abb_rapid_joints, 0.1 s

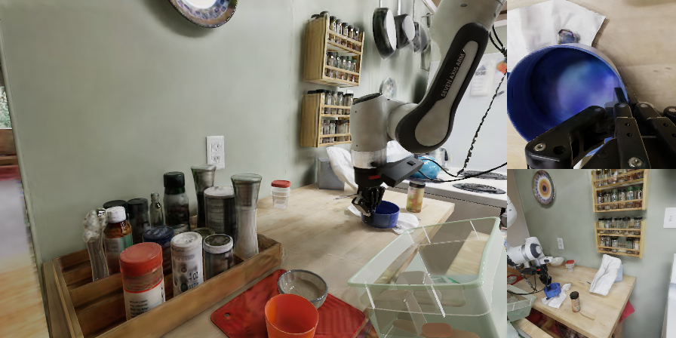R joints -1 -3 16 -162 -26 153 45, 337 69 32, -2 -22 -98, 12 97 -22, 4. Camera 51 773 310, 74 -65 -19, -66 -75 1
MoveAbsJ [-0.6,-3.0,15.8,-161.6,-26.1,153.1,45.4], vmax, fine, tool0;
g_MoveTo 4.3;

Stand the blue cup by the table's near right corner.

MoveAbsJ [1.3,-12.6,15.1,-161.2,-15.5,144.5,35.8], vmax, fine, tool0;
g_MoveTo 0.0;
